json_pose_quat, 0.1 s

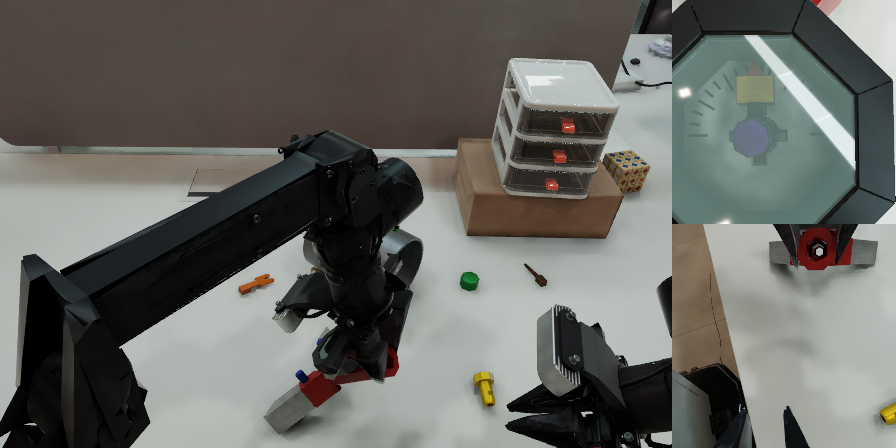R 246 -175 131, 22 77 -60, 96 -28 0, 18. L 326 -50 110, -11 -24 -96, 89 -45 1, 32. Camera -43 1 606, 77 0 -63, 0 -100 0
{"right": {"position": [0.246, -0.175, 0.131], "rotation": [0.270, -0.715, -0.538, -0.355], "gripper": 0.018}, "left": {"position": [0.326, -0.050, 0.110], "rotation": [0.076, 0.845, 0.517, -0.111], "gripper": 0.032}}

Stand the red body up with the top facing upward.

{"right": {"position": [0.246, -0.175, 0.132], "rotation": [0.269, -0.715, -0.538, -0.356]}, "left": {"position": [0.334, -0.049, 0.126], "rotation": [0.117, 0.764, 0.619, -0.141], "gripper": 0.000}}
